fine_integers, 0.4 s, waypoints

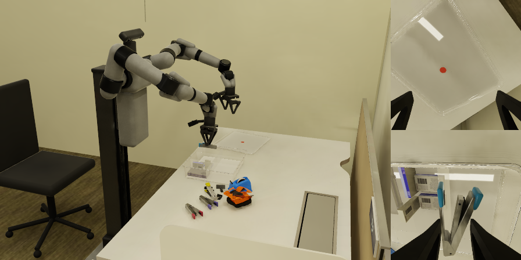R 339 119 104, 0 -17 -98, -1 98 -17, 31. L 362 413 196, 0 0 -100, -71 70 0, 89. Camera 943 -1638 850, -34 88 -34, 93 36 0
33899,11869,10403,80,-31295,2740,3112,36183,41308,19605,-12159,28924,-36,8931

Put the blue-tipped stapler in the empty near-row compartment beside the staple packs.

33909,11752,6244,218,-31291,2894,2055,36183,41322,19602,-12154,28922,-27,8928
